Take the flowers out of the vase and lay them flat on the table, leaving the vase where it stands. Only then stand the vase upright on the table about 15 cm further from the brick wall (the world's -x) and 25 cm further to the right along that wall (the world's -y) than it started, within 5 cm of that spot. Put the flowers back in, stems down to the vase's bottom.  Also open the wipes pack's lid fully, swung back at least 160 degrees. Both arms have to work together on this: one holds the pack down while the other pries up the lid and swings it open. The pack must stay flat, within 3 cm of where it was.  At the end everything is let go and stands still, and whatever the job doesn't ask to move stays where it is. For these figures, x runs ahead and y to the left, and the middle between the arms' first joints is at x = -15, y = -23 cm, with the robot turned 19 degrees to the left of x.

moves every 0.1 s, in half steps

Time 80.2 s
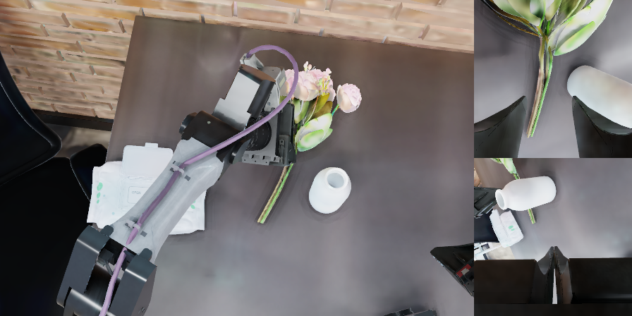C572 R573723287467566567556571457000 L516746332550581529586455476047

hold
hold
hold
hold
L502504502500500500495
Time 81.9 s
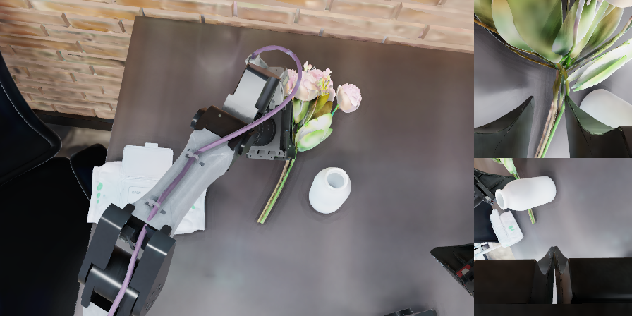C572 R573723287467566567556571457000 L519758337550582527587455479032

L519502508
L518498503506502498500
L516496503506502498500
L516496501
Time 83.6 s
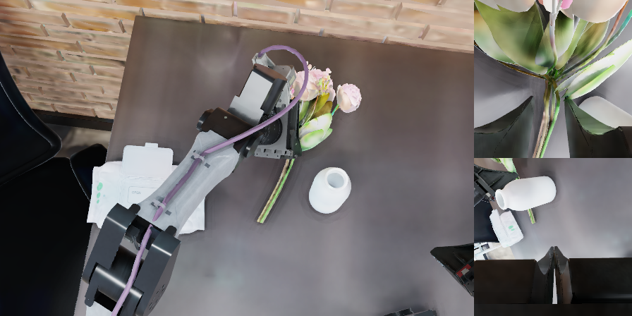C572 R573723287467566567556571457000 L522758339551581530586454476032

L505514492
L501514492
L498510494
L498510494
L498510494
L498508494
L498508494
L498508494
L498508494
L498508494
L498506494
L498506496
L498506496
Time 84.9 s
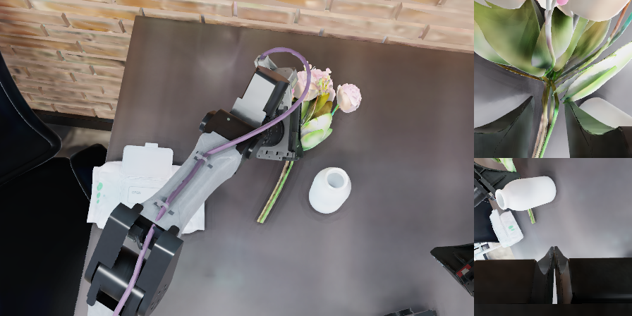C572 R573723287467566567556571457000 L522759338551581529586454476032

L498504496
L498504498
hold
hold
hold
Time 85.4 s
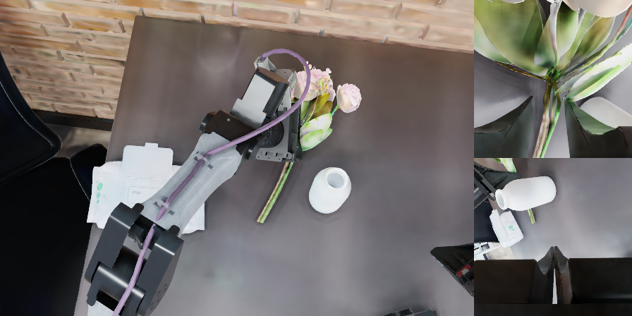C572 R573723287467566567556571457000 L522760338551581529586455477032

L500500500500500500469
L500498500500500500469
L500498500500500500486
L498500500500500502490
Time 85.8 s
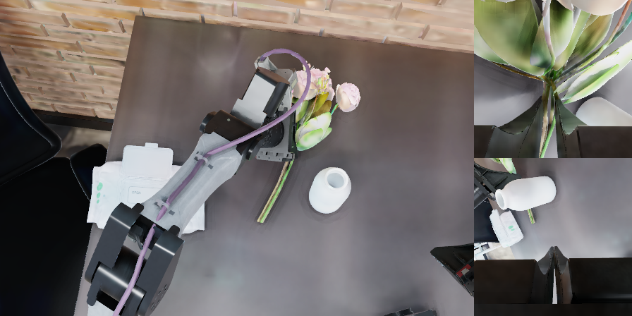C572 R573723287467566567556571457000 L522760338551581529586454477011

L498500500500500502490
L498500500500500502490
L498488500
L500476500502500500490
L502442502504502496490
L502408502509502493490
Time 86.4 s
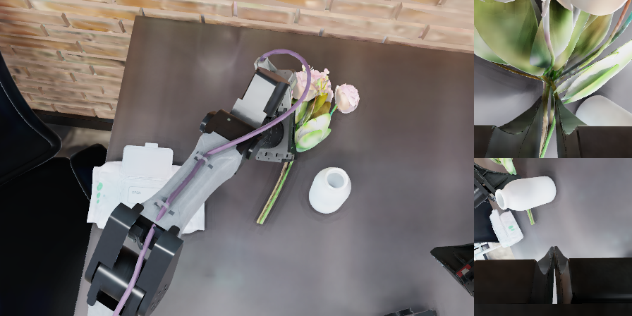C572 R573723287467566567556571457000 L522759337550582527586455477011

L508368505523506484490
L513334507536510475490
L520300504553516464490
L523288494562522457490
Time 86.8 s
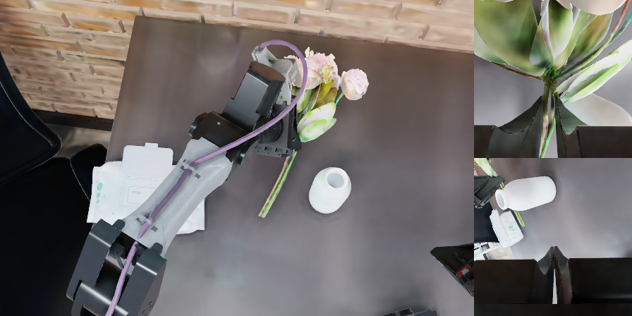C572 R573723287467566567556571457000 L523742338558571538581451468011

L522296480562524455490
L520314472559526459490
L521332464557528460490
L524340456559528461490
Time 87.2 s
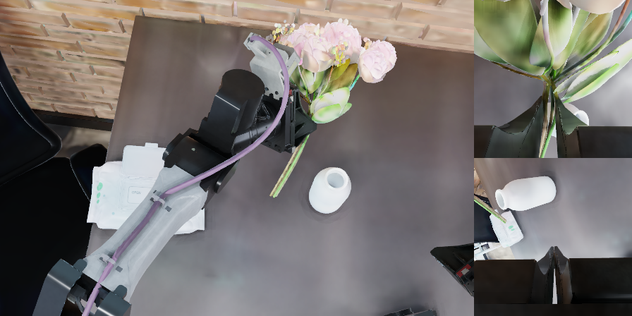C572 R573723287467566567556571457000 L527718337576541551565449444011

L530346444561528461490
L533350436561528461490
L538364431559528461490
L536378429559526463490
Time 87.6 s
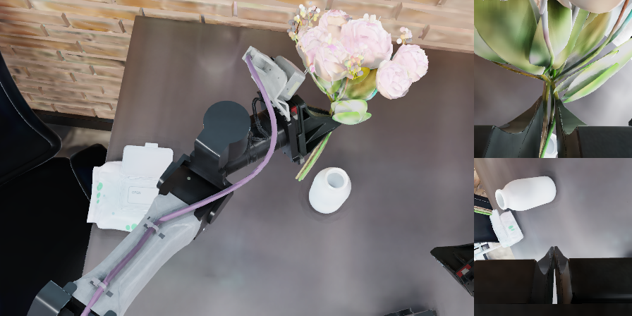C572 R573723287467566567556571457000 L534699332587504549547459422011

L532414430549524470490
L527440434540520475490
L520466445531514482490
L515488459523510490490
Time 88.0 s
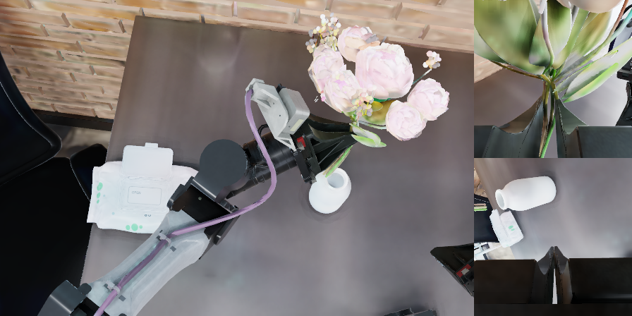C572 R573723287467566567556571457000 L539691323590482540534471411011

L510502473514506495490
L507504483510504497490
L503502488508504499490
L501496492508502501490
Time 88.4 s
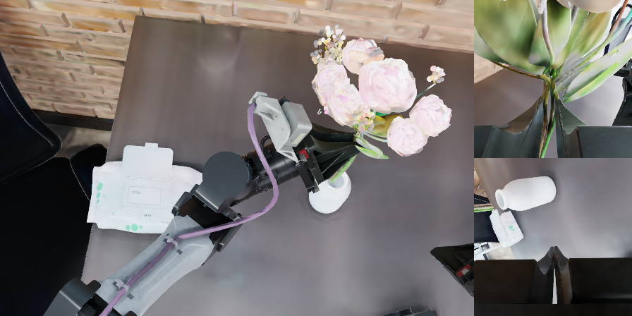C572 R573723287467566567556571457000 L541693321590480538532472410011

L498490494508502501490
L498488494508502499490
L499488492506502498490
L499488492506502498490
L498490494506502500490
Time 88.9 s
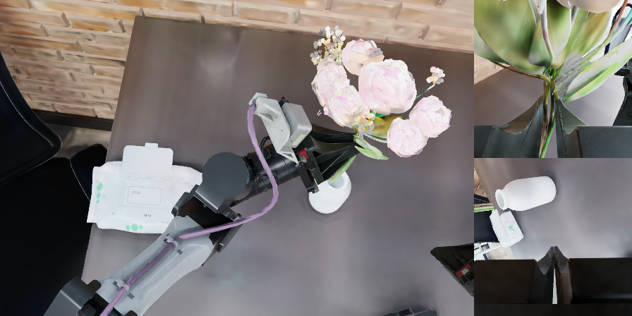C572 R573723287467566567556571457000 L541694321590479538532473409011

L500488494506502500490
L498488494
L498488496
L498488496
